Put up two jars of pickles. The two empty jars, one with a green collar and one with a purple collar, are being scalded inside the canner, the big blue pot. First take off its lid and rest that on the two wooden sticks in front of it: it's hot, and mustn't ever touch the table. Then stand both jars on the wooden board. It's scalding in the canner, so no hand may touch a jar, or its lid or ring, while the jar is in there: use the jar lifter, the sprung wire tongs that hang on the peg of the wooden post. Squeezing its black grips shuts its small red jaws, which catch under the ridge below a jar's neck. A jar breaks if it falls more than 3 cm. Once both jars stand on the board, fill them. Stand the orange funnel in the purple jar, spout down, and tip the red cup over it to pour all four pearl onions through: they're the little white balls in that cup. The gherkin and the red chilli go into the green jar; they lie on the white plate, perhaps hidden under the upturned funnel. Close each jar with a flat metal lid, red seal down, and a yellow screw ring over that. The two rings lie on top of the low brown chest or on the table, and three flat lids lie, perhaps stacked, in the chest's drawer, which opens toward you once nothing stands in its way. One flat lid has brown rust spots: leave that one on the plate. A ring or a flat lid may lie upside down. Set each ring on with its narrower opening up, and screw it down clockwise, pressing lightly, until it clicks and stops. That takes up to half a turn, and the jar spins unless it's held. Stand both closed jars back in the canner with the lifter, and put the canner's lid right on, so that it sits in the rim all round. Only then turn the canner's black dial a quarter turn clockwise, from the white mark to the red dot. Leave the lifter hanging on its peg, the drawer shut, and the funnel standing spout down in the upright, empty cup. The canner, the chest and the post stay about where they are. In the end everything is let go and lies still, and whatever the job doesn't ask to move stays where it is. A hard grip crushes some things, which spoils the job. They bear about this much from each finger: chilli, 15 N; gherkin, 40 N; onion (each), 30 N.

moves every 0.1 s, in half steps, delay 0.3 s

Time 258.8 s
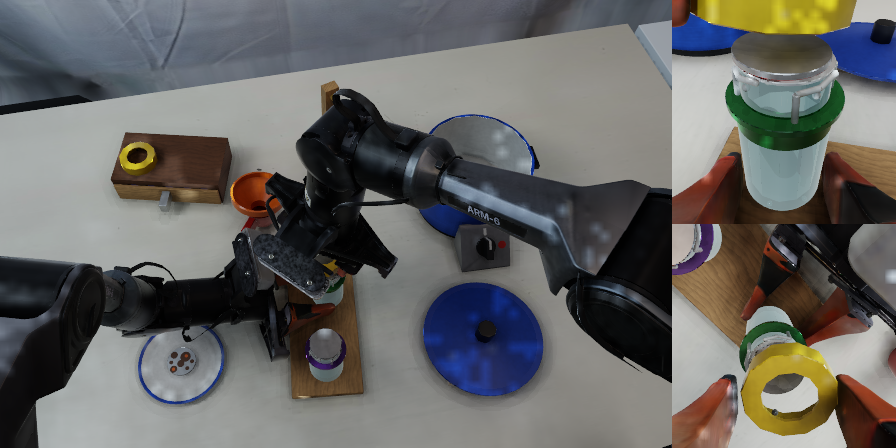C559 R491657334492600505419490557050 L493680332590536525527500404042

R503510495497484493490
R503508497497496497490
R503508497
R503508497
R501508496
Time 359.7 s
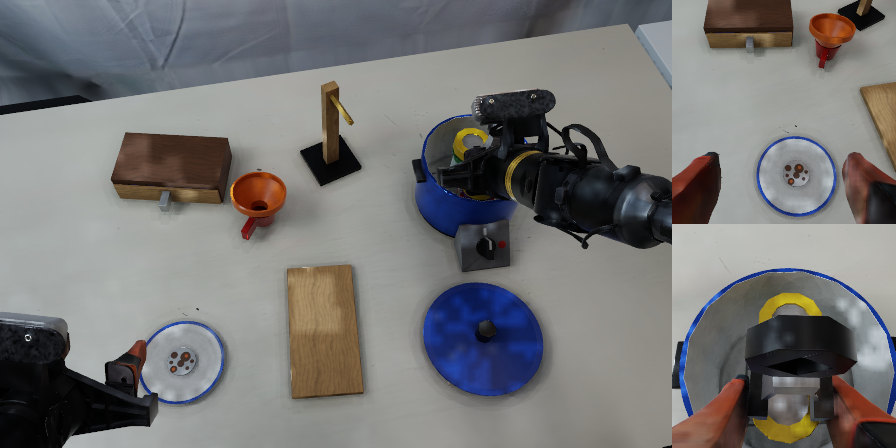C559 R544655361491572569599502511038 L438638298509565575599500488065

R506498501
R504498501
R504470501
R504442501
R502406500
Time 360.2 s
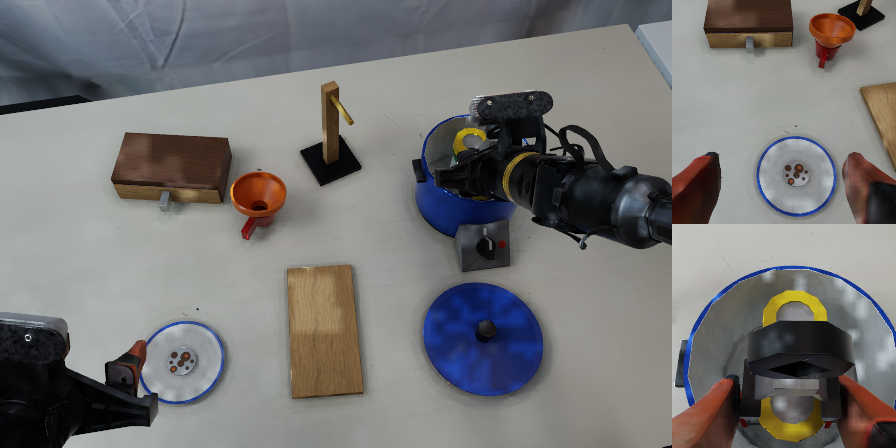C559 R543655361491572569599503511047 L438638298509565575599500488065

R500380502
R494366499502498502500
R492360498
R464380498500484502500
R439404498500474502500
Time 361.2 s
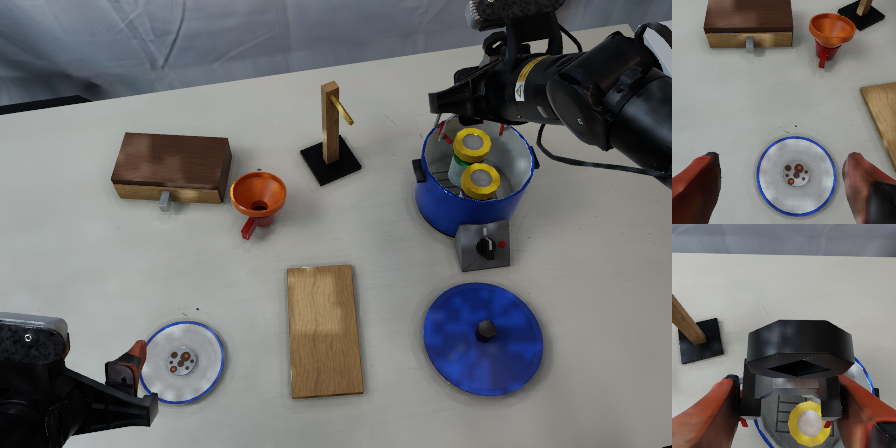C559 R534624362483572567597501523047 L438638298509565575599500488065

R413532511505470505500
R418536510505472505500
R422542511505474505500
R426544510505474505500
R439554509505480505500
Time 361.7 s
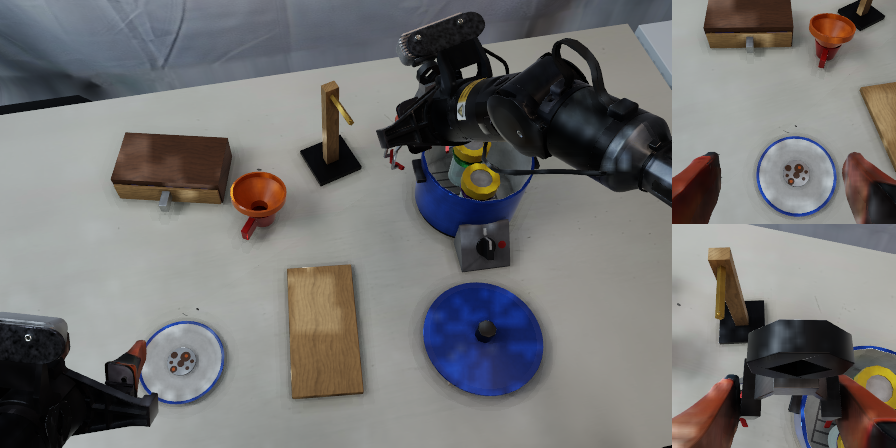C559 R520635362472575560591500542047 L438638298509565575599500488065

R451564507505484505500
R460570505505488505500
R474572508505492503500
R480564508503496505500
R488552509503498505500
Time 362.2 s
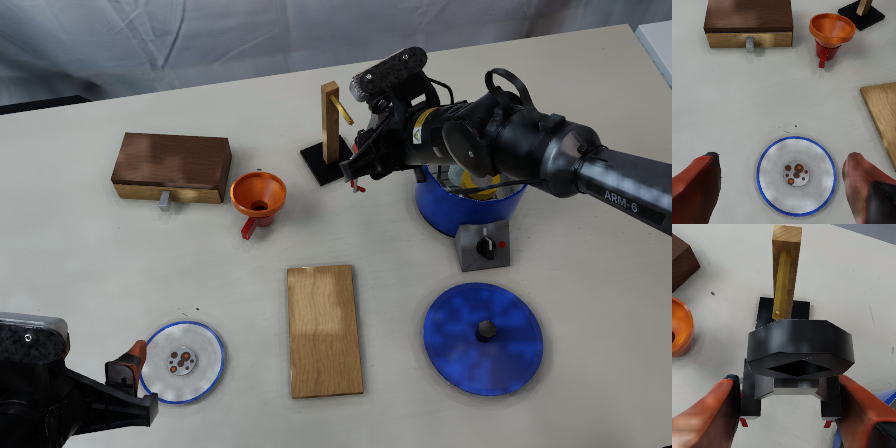C559 R509648363463574556583500555047 L438638298509565575599500488065

R490540508503500505500
R492530508505500505500
R492516508505500505500
R489506514505500505500
R488500518
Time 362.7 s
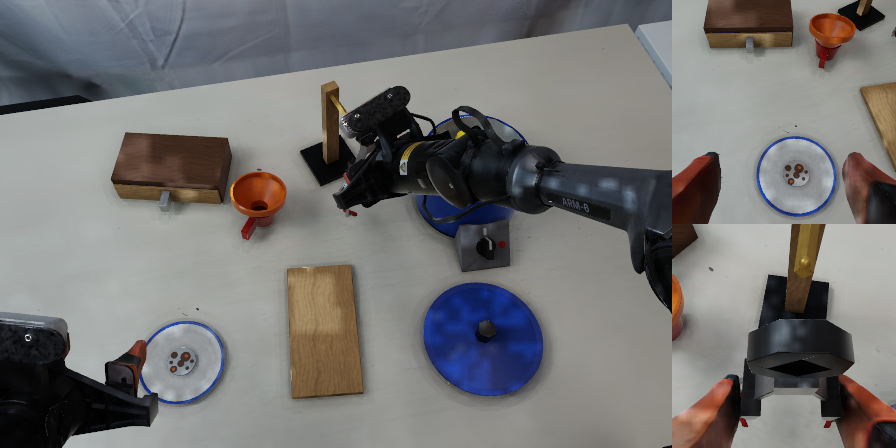C559 R506661364462575554582500557047 L438638298509565575599500488065

R487498522
R484494525505500505500
R482490525505500505500
R484490527505500505500
R486490524505502505500
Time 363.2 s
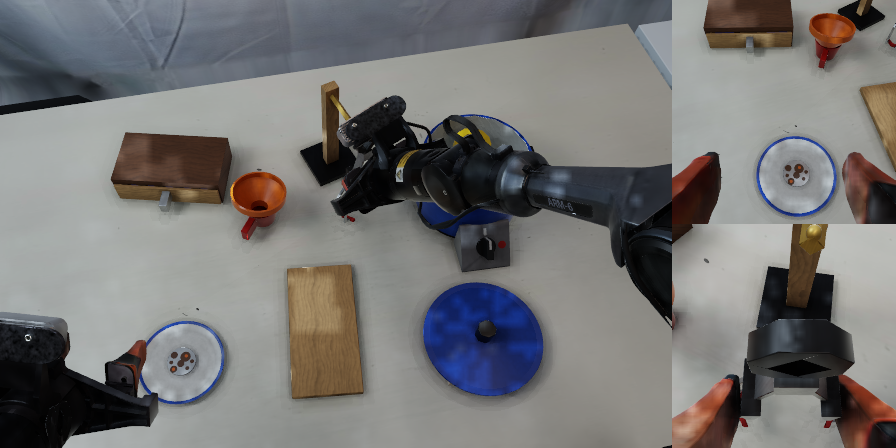C559 R506666365462575554582500558047 L438638298509565575599500488065

R492490517503502505500
R495488513
R495488511
R497488512
R497488512
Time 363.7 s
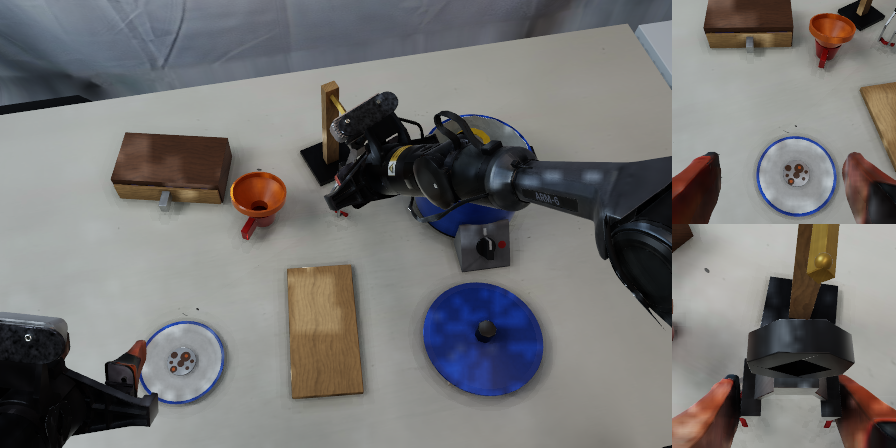C559 R503666367461574554581500558047 L438638298509565575599500488065

R498490510
R499494506
R501496504
R500498502
hold
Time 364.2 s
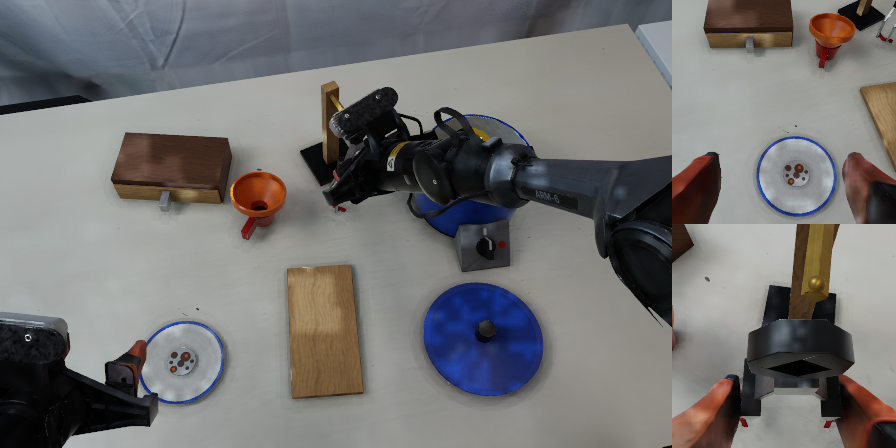C559 R503665368460573555582501558047 L438638298509565575599500488065

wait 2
R497498505
R496500507
R495500511
R496502509500502498500
R497502505
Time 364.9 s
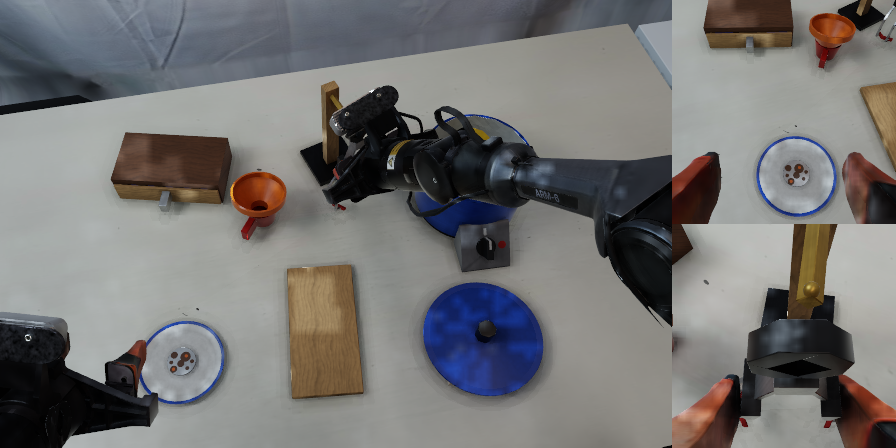C559 R503665369460573555582501558047 L438638298509565575599500488065

hold
R498504500
R496502501
R496502501
R496504501
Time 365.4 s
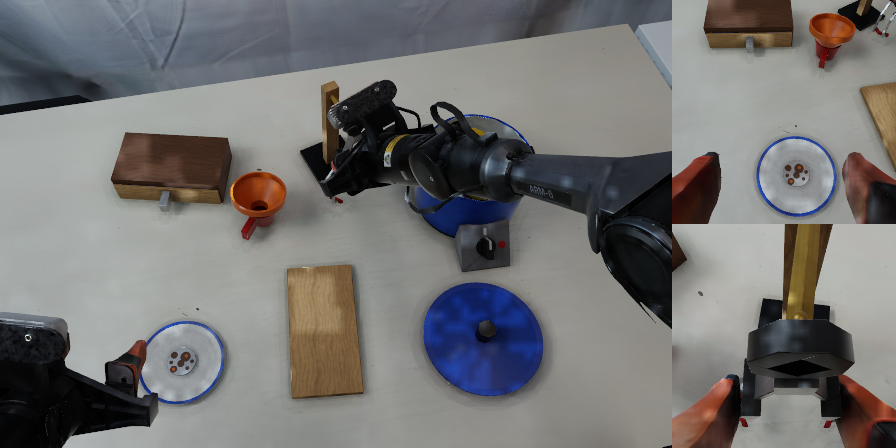C559 R502665371461572557583501556047 L438638298509565575599500488065

R498506502
R495504503498500498500
R498504502
R497502503
R497502503
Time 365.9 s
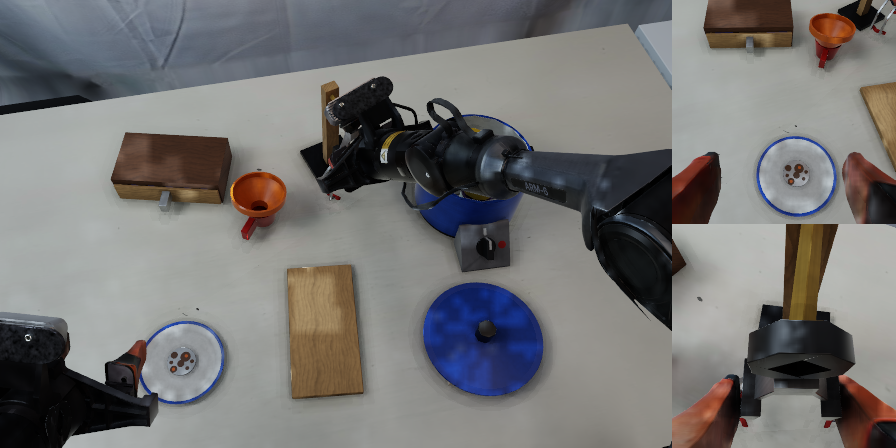C559 R501664373460572557583501556047 L438638298509565575599500488065

R497504503
R494504507497502497500
R494502509
R496502507
hold
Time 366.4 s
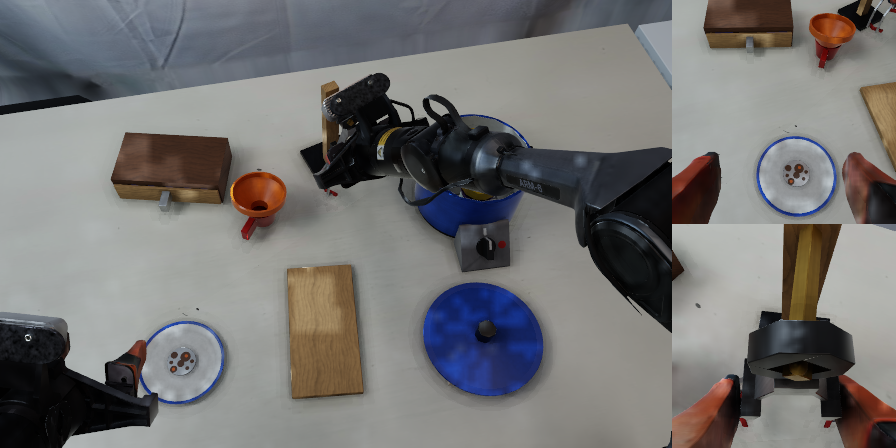C559 R500664374461572557583501556047 L438638298509565575599500488065

R500504498
R501504496
R503504497
R501504496
R501502496
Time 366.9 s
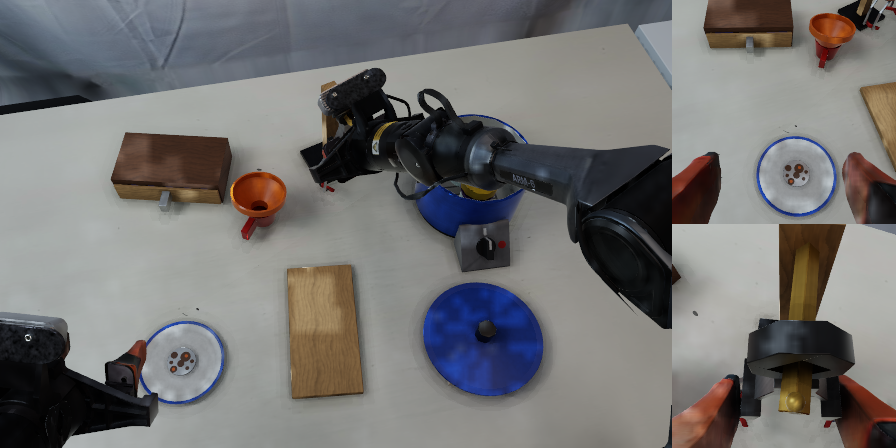C559 R499664376461572557584501555047 L438638298509565575599500488065

hold
hold
hold
hold
R497500505
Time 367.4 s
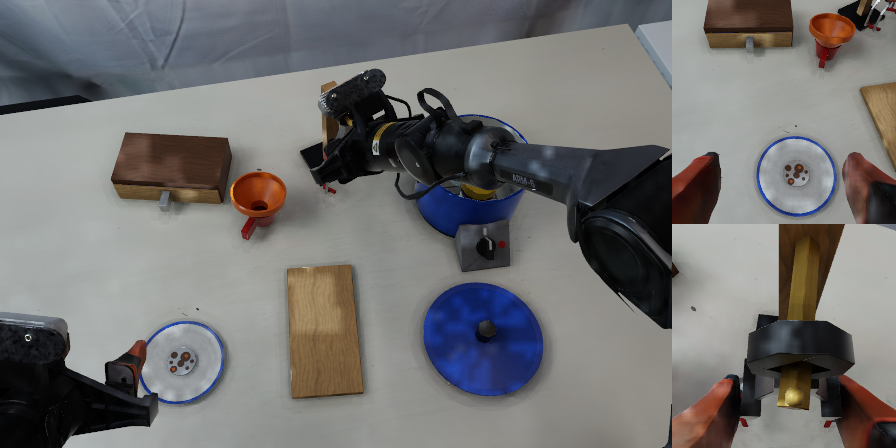C559 R500665375462573557583501555047 L438638298509565575599500488065

R493502511
R493504515
R493508513
R496508507500500500530
R499506504500502502530
R500504502500502502517
hold
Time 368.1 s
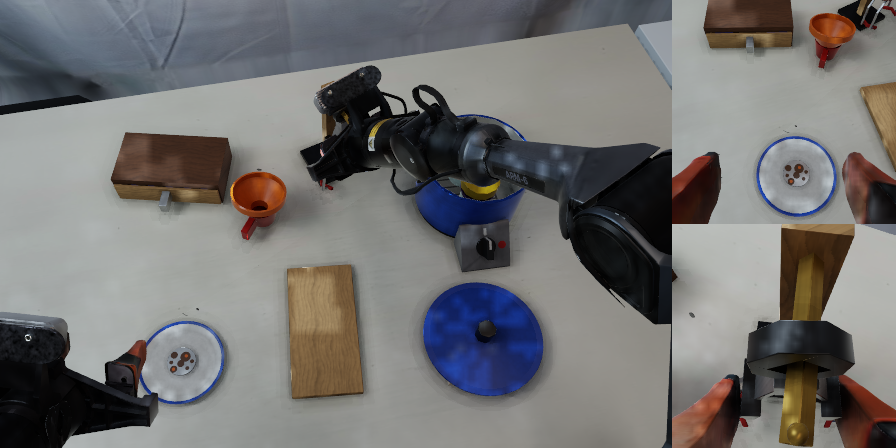C559 R498665377462573557583500555053 L438638298509565575599500488065

hold
hold
hold
R513486478
R528470457
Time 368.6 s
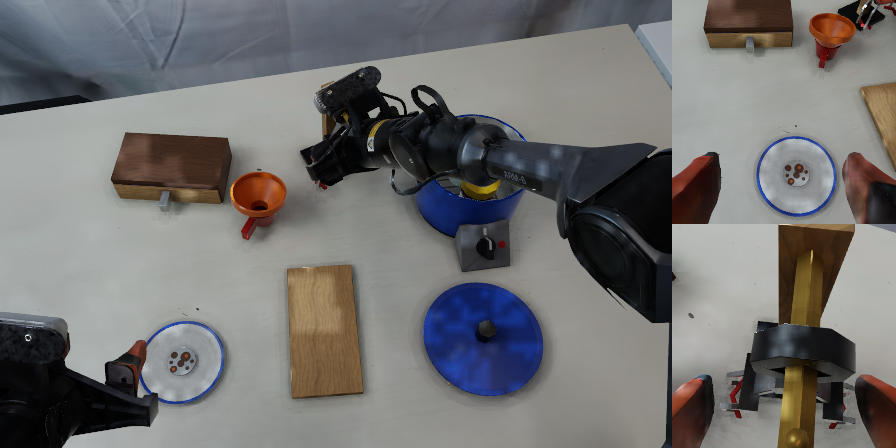C559 R498666377462573557584501555076 L438638298509565575599500488065

R528470457
R532470450500498498500
R538476439497498497500
R540482439
R544494434493498494474
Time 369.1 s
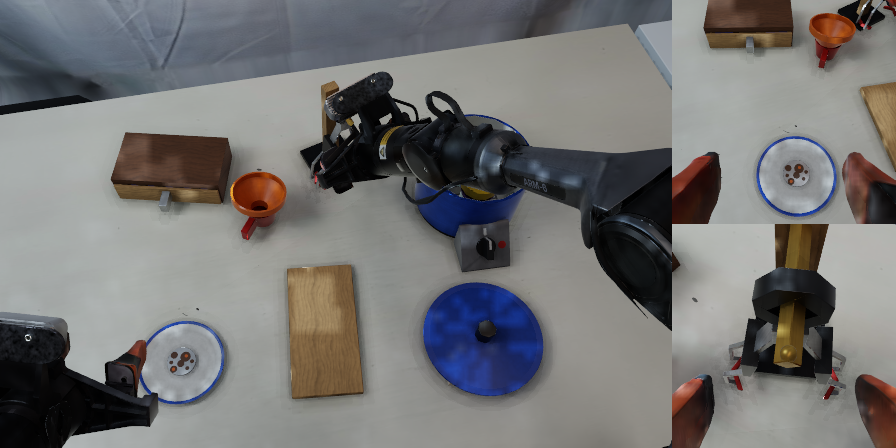C559 R502663372463574556584501554076 L438638298509565575599500488065

R546504431489498493474
R552510424488498491486
R538510441489498493500
R540512439489498493500
R546512434487498493500
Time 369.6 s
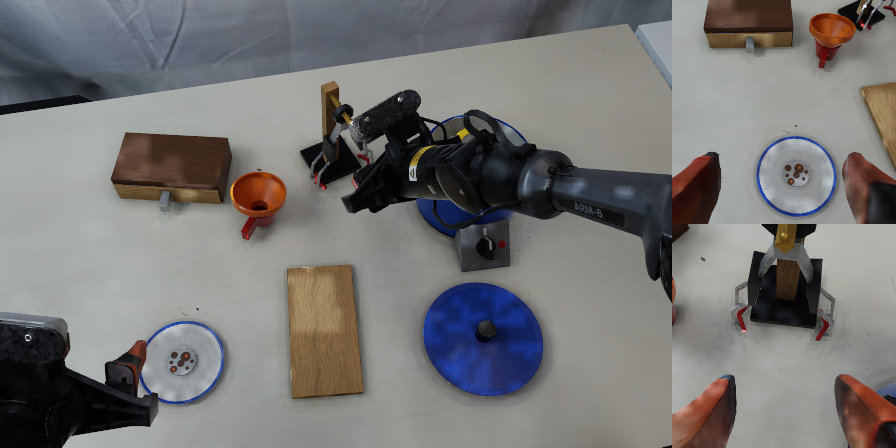C559 R510661360464576554583500556051 L438638298509565575599500488065

R553514422486498491500
R542512442487500493500
R542512440487500493500
R548514435488498491500
R556516423486498491500
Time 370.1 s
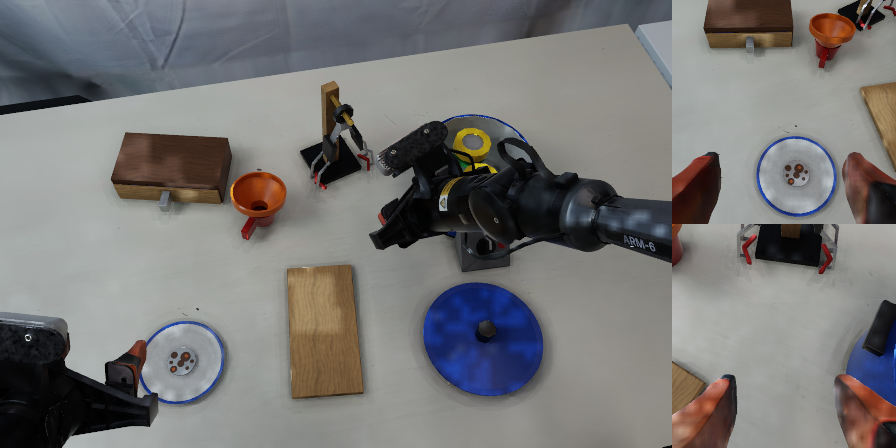C559 R519662348467581548582500557051 L438638298509565575599500488065

R544514440488500491500
R544514440487500493500
R548514435487500493500
R556516423486500491500
R544514440488500491500
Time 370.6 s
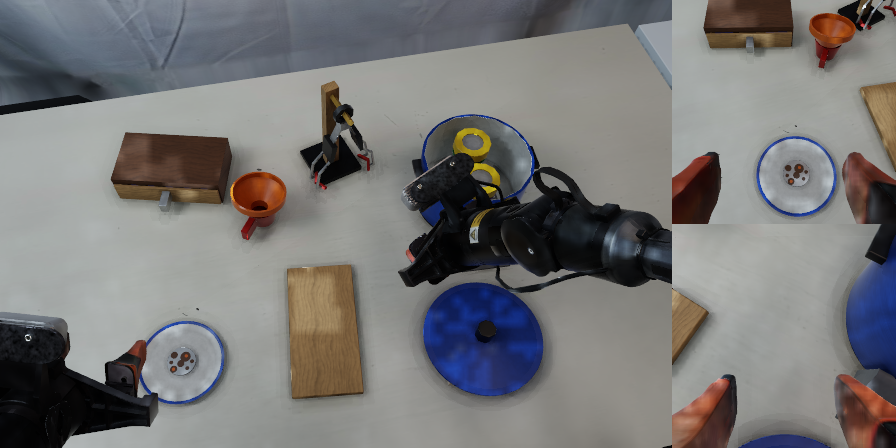C559 R527664337470586542581500558051 L438638298509565575599500488065

R547514439488500491500
R547514437488500491500
R550516431488498491500
R547516439488500491500
R532512458491500494500
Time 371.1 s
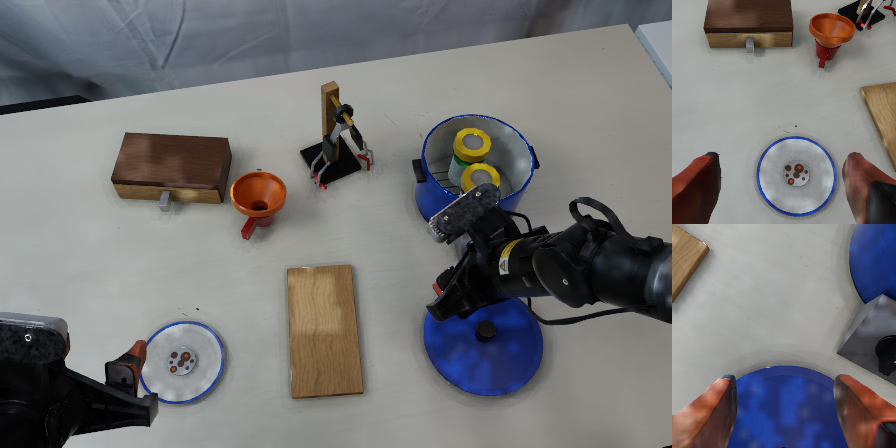C559 R535665326474589537581500559051 L438638298509565575599500488065

R524518468491500494500
R521524472493500494500
R520526474493500496500
R518526475493498496500
R514520483
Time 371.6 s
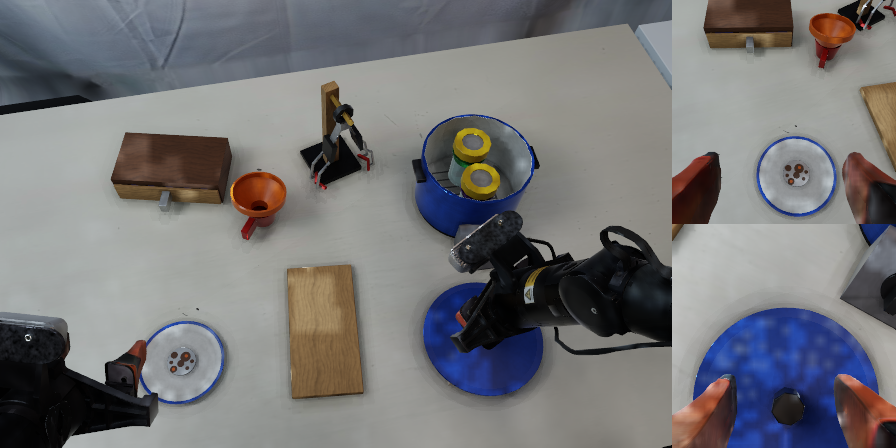C559 R540667318477592532581500559051 L438638298509565575599500488065

R512518484
R512520484496502499500
R512520482495502497500
R510518484
R509516488
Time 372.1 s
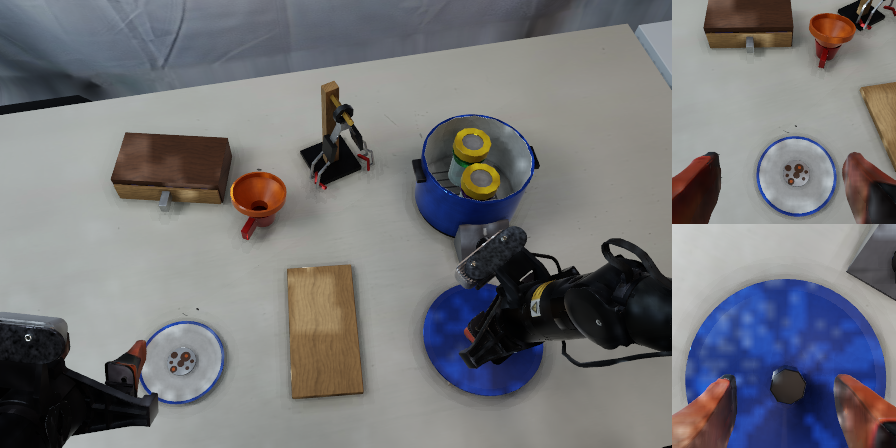C559 R543670315478593530580500560051 L438638298509565575599500488065

R509512490
R506510491
R506508491
R506508491
R506508491
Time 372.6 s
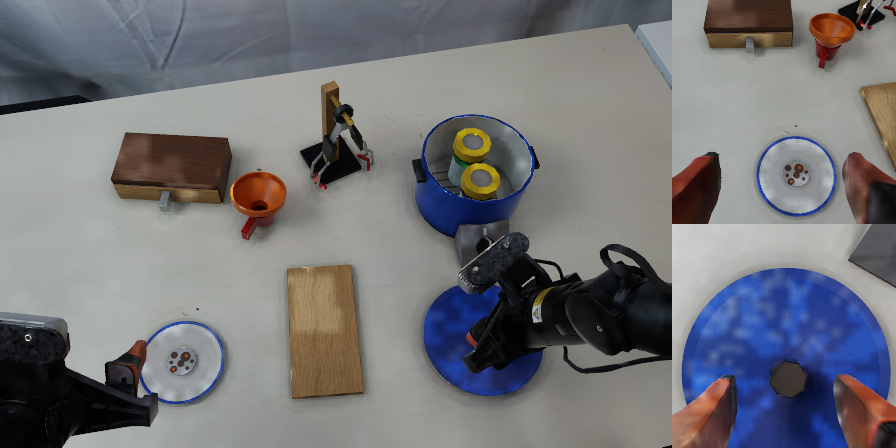C559 R544672314479593529581500559051 L438638298509565575599500488065

R504508493
R503506495
R503504497
R500500500
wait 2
R497510503
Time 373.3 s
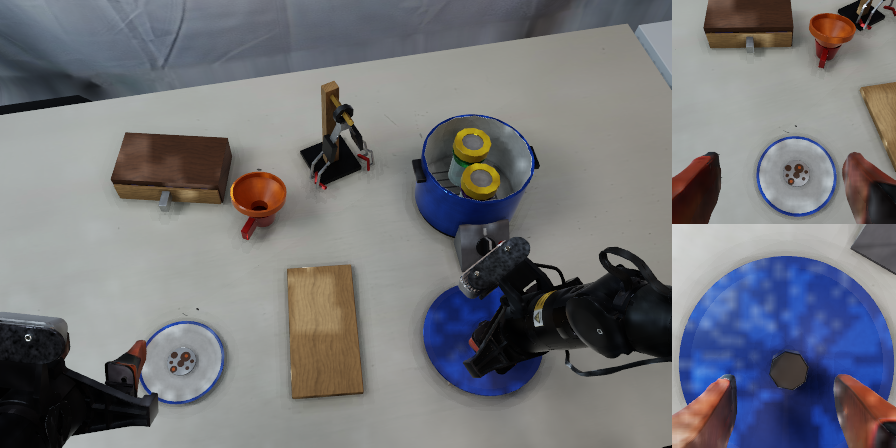C559 R545673312480594528581500559051 L438638298509565575599500488065

R494518507
R494520509
R494518507
R495516505
R495516503
R495518503
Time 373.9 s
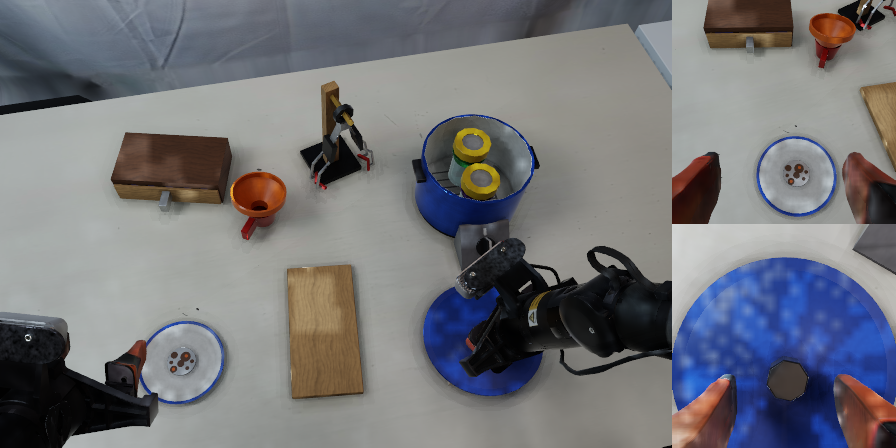C559 R544675314480594528581500559051 L438638298509565575599500488065

R495516503
R495510503
R498504502
hold
hold
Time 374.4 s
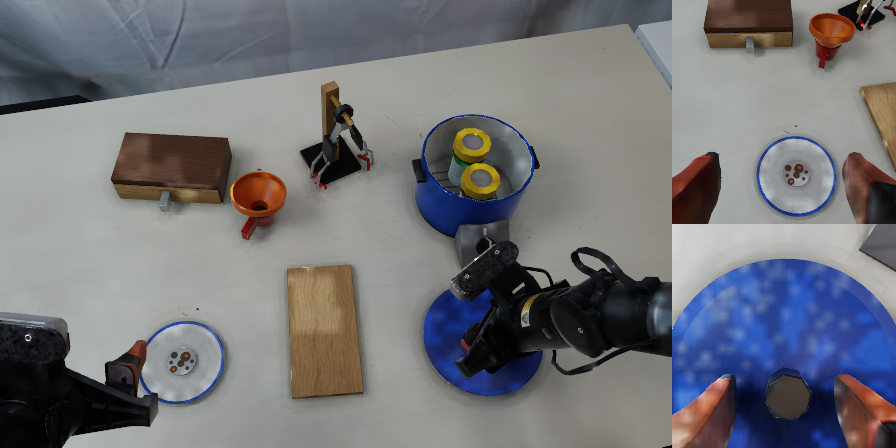C559 R543679315480594528581500559051 L438638298509565575599500488065

hold
R500500498500500502460
R500500498500500502460
R500500500500500500474
R500500500500502500488
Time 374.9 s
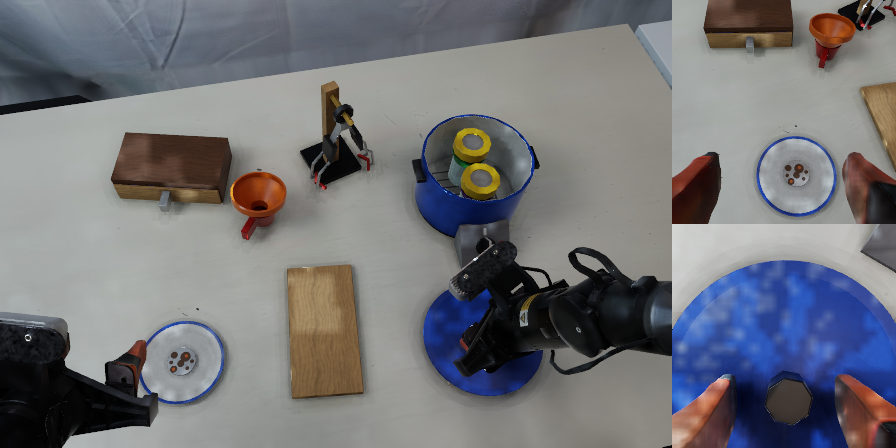C559 R543679315480594528580500560043 L438638298509565575599500488065

R500500500500502500488
R500500500500500500487
hold
hold
hold
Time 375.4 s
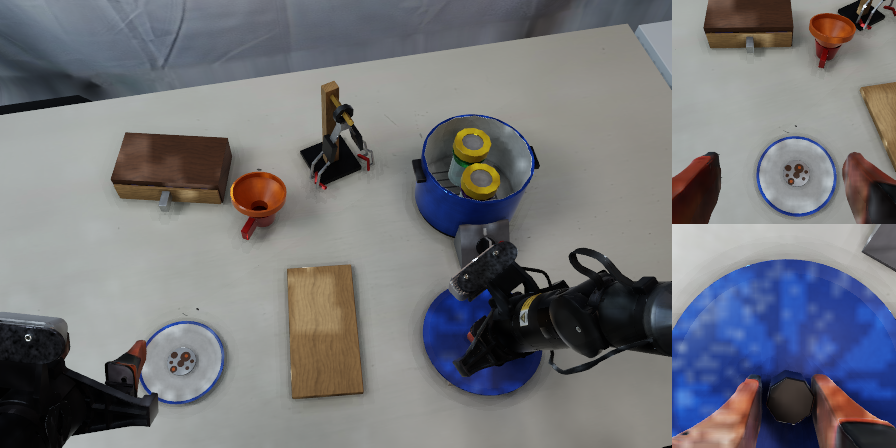C559 R543679315479594528581500559023 L438638298509565575599500488065

hold
R502470500
R505440503500502500490
R518406520500510500490
R530386538502518500490
R538382560504524501490
R540388568504526501490
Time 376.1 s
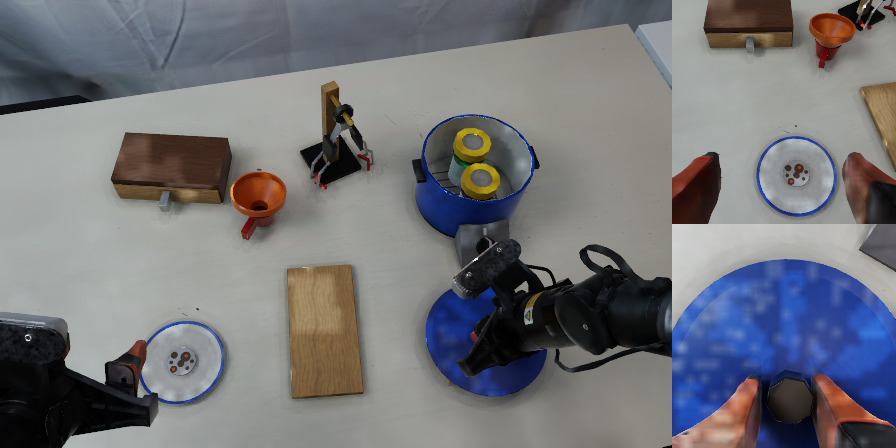C559 R544675314480594527581501559023 L438638298509565575599500488065

R529414578502522500490
R520436584502518500490
R512456583502516498490
R506474583502514498490
R501482588502514500490
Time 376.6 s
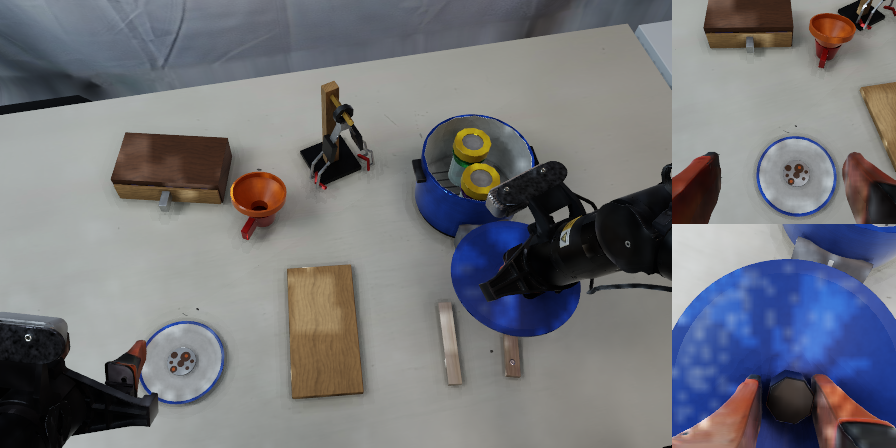C559 R549655326483594531589501545023 L438638298509565575599500488065

R499488588502514500490
R495488587502512500490
R494490579502508500490
R495490569502506498490
R497490557502506498490
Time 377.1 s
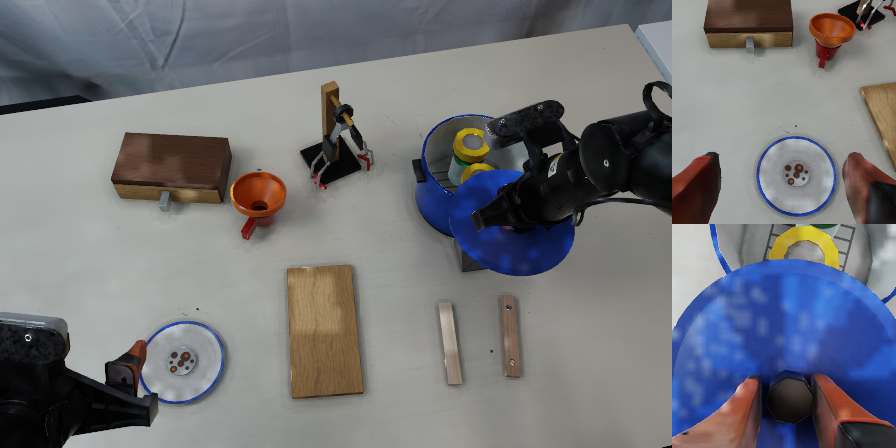C559 R549652343486594532593501536023 L438638298509565575599500488065

R496490546
R497490538
R497488532
R498488528
R499488524
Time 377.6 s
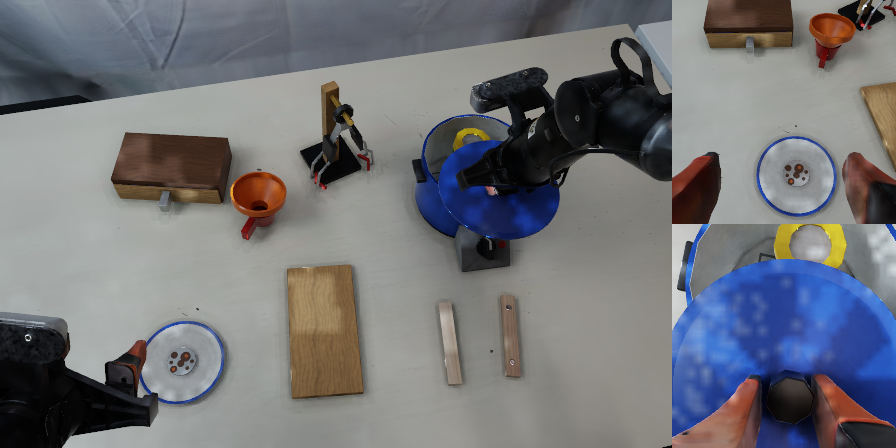C559 R547653354488594532594501533023 L438638298509565575599500488065

R499488524
R499488524
R501488523
R502488517
R503486513
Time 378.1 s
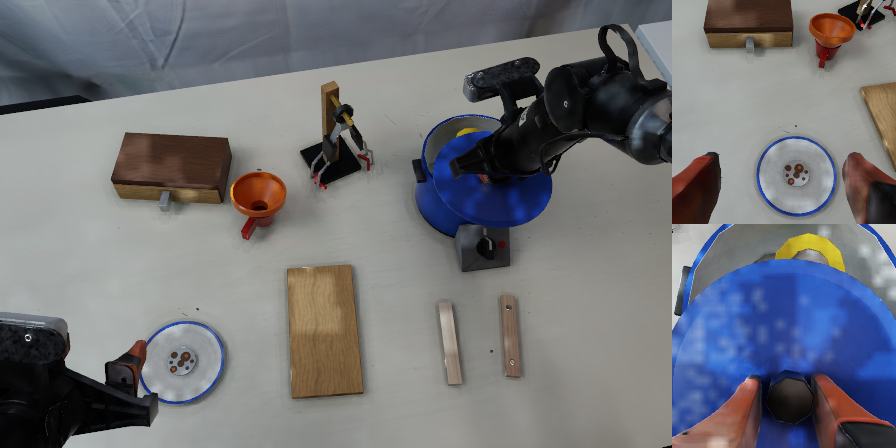C559 R546654358488594532595501533023 L438638298509565575599500488065

R504486509
R504486509
R505486507
R504486509
R503488507
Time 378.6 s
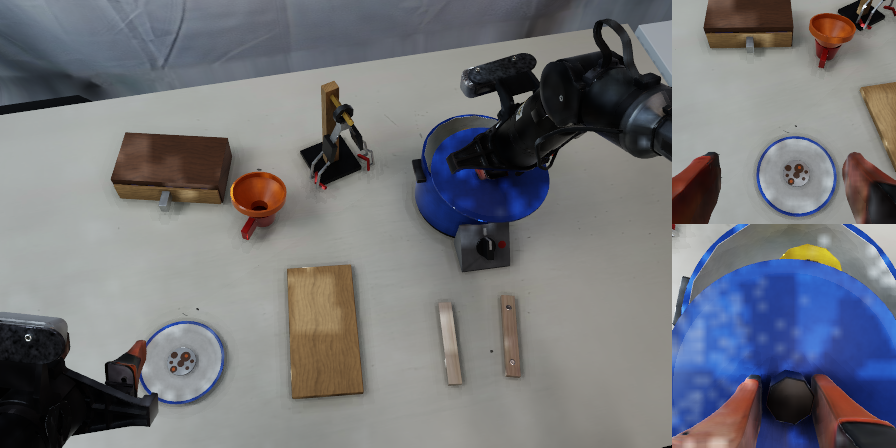C559 R545654360488594532595501533023 L438638298509565575599500488065

R501492504
R502496500
hold
hold
hold
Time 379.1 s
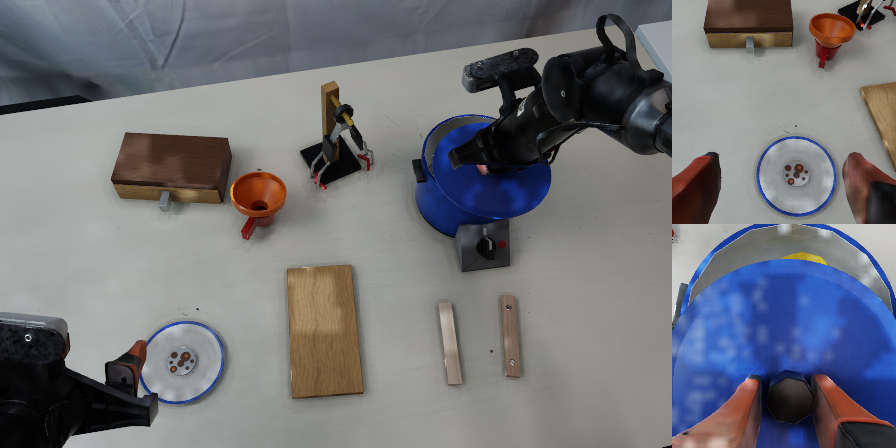C559 R546653361489594533595500532023 L438638298509565575599500488065

hold
R494500517
R491502531
R490504537
R492510527500500500490
R494516519
R494518517
R494518517
R494516519
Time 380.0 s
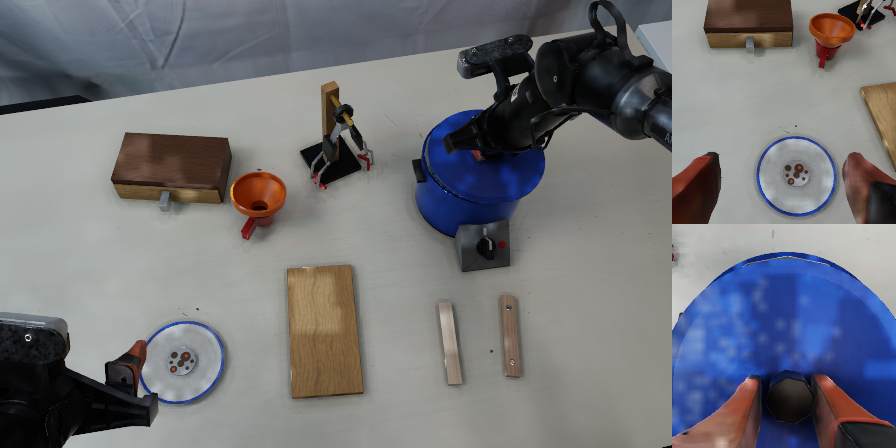C559 R544652366488593534595500532023 L438638298509565575599500488065

R495512515
R495514511
R498518508
R498518508
R497516505
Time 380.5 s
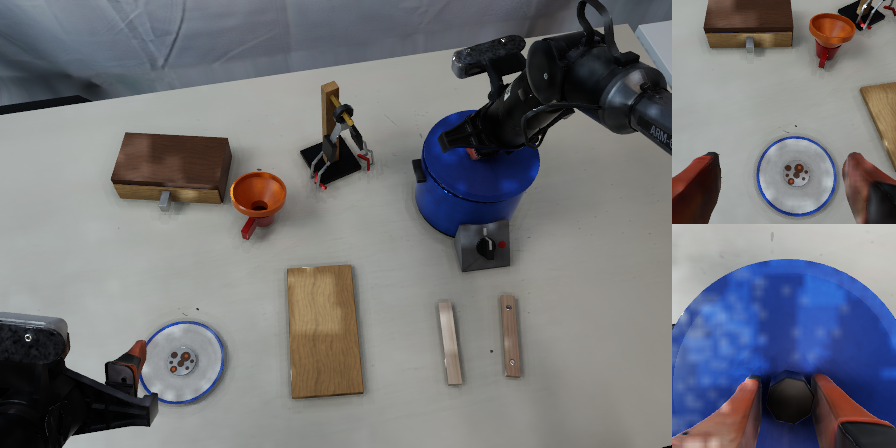C559 R544654368489594533595500532023 L438638298509565575599500488065

R500514502
R500514500
R500512500
R498512502
R500510502
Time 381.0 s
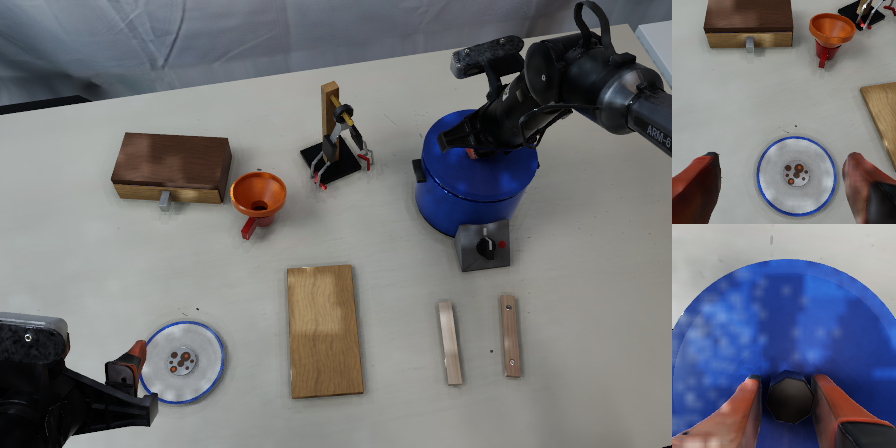C559 R544655369488593534595500532023 L438638298509565575599500488065

R498506500
R498504500
hold
hold
R500500500500500500523
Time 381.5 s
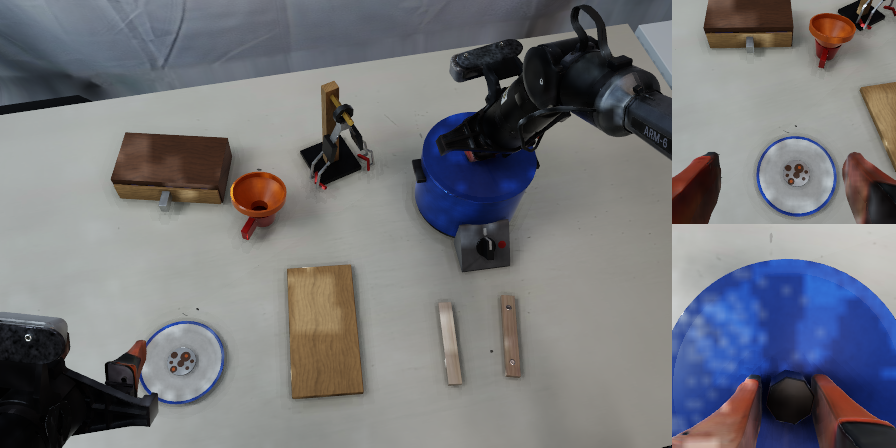C559 R544657369489594533595500532023 L438638298509565575599500488065

R500500500500500500523
R500500500500500500517
hold
hold
hold
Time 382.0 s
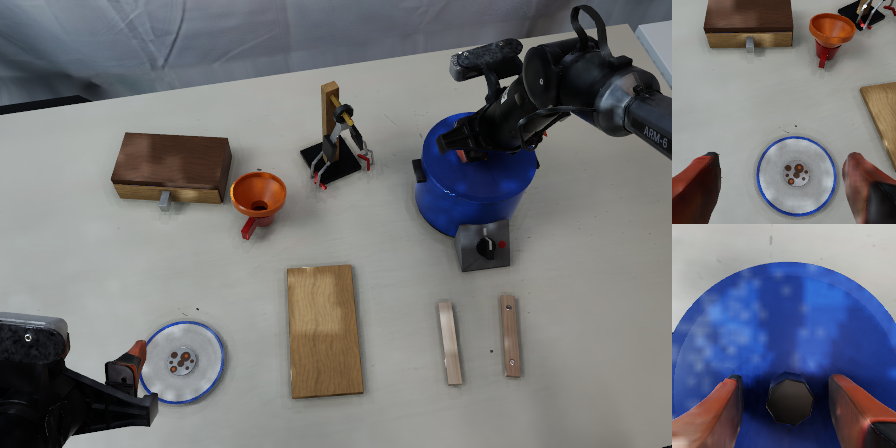C559 R544657369488593534595500532044 L438638298509565575599500488065

hold
R504474480500502502500
R510448465502502502500
R516456440506508510488
R518476422513512517488
R519498418514514520494
R515508423517516522500
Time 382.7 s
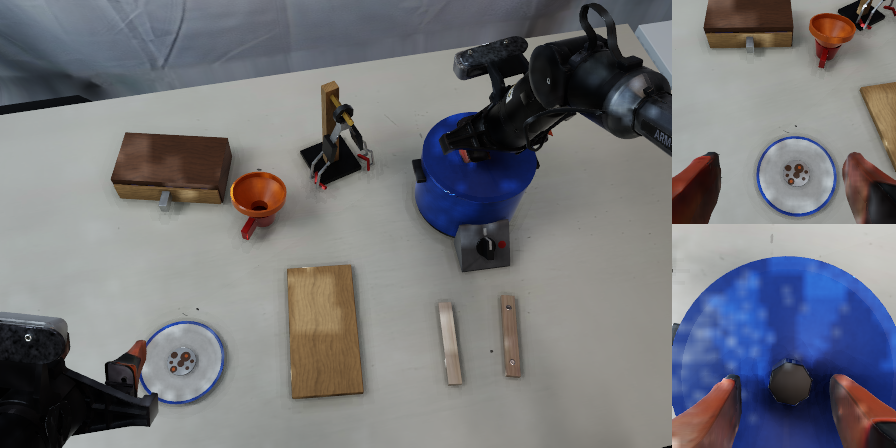C559 R544653366488593535595500532043 L438638298509565575599500488065

R514508427521516525500
R513510435521516525500
R509522443525518524500
R504534446530520523500
R502526466525516516500
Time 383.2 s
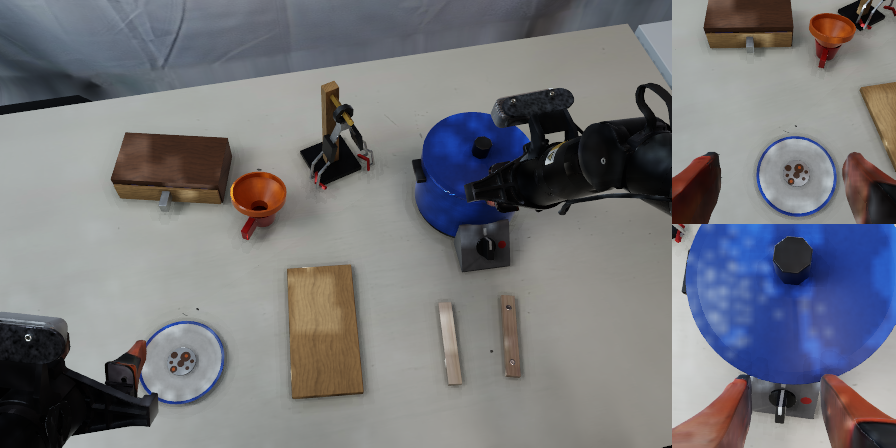C559 R548654348480587544597510523034 L438638298509565575599500488065

R495536476526512504500
R491546488528510494500
R490548490527510490500
R498550498520508482500
R501544506517506479500
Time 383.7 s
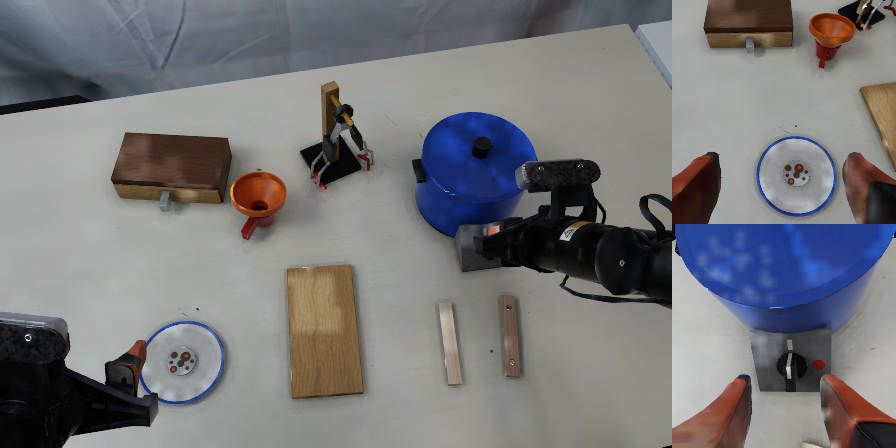C559 R548664338477576561597517516034 L438638298509565575599500488065

R498540510513500478500
R498528508510500484500
R500522510506500491500
R499518512
R497516514
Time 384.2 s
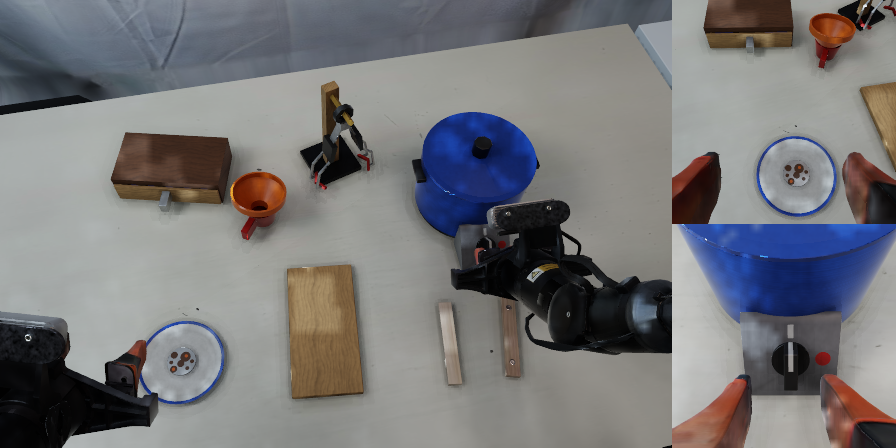C559 R547673338488571570599503514034 L438638298509565575599500488065

R495514515
R496510518
R495508521
R495508521
R494504517
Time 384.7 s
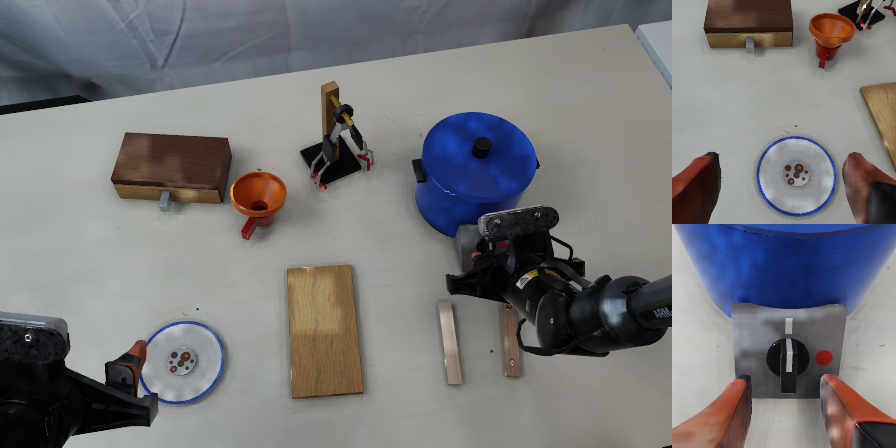C559 R548677339490571570599500514034 L438638298509565575599500488065

R495500513
R496496509
R498496508
R498496508
R496496507
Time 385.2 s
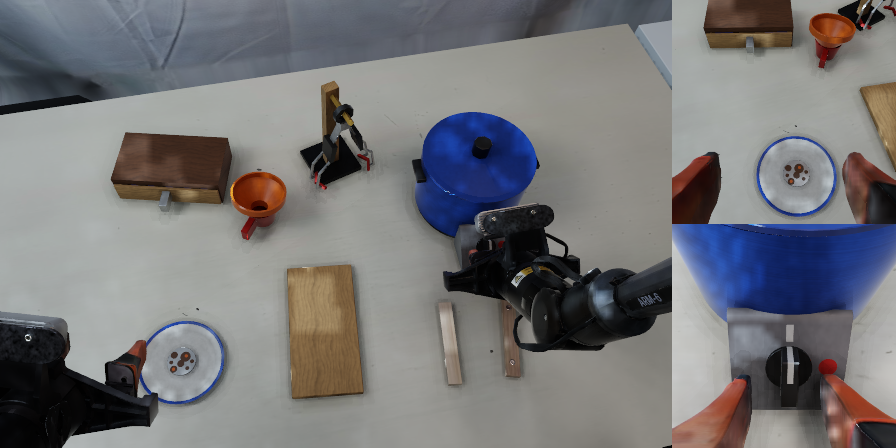C559 R547679341490571570599500514034 L438638298509565575599500488065

R496496507
R499498504
hold
hold
hold
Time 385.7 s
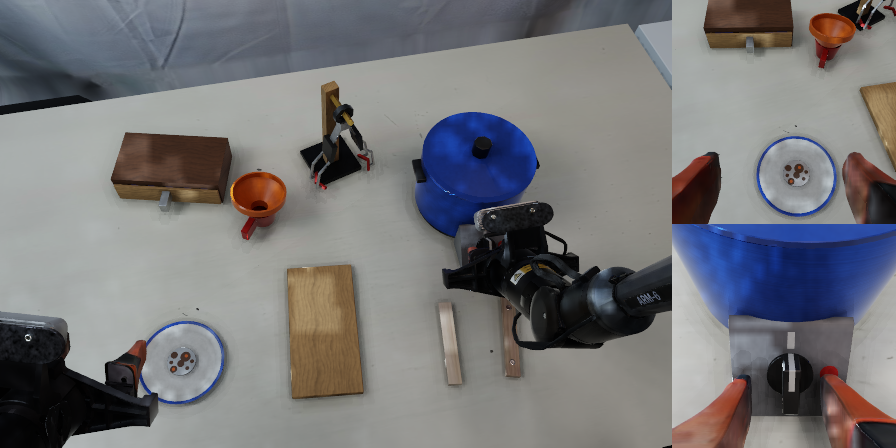C559 R547678342489570570599501514034 L438638298509565575599500488065

hold
R500500500500500500472
R500500500498500500472
R500502500498500500485
hold
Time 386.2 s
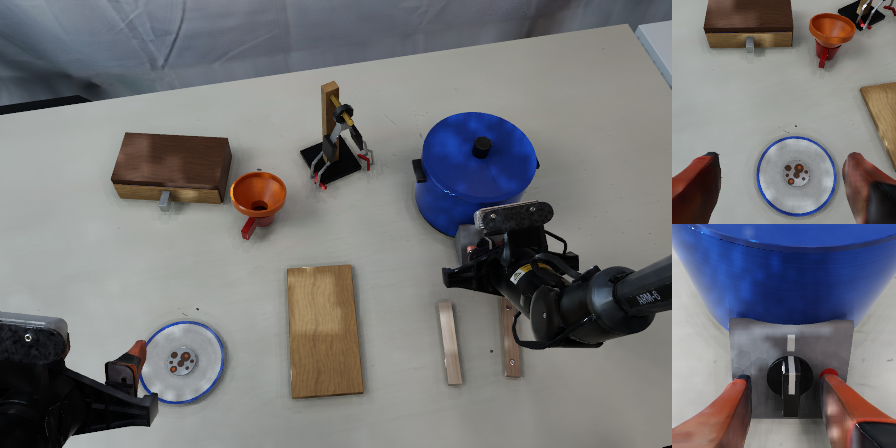C559 R547678342489570571599501514028 L438638298509565575599500488065

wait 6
R498500500496518518500
R498500500494536536500
R498500500490550551500
R498500500491556557500
R498500500491556559500
